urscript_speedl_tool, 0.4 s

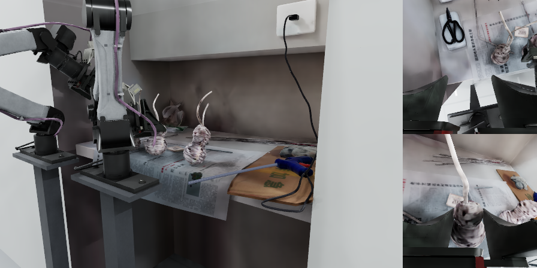R -141 174 907, 80 10 59, 58 -39 -72, 54. L -375 71 1000, 60 59 53, 66 0 -75, 86. Camera 258, 0 20 98, 100 0 0

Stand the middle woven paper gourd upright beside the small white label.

speedl(in_tool([0.001, 0.002, 0.001, 0.00, 0.00, 0.00]), a=5) # right
rq_move(220) # right
speedl(in_tool([0.000, 0.000, 0.000, 0.00, 0.00, 0.00]), a=5) # left
rq_move(0) # left
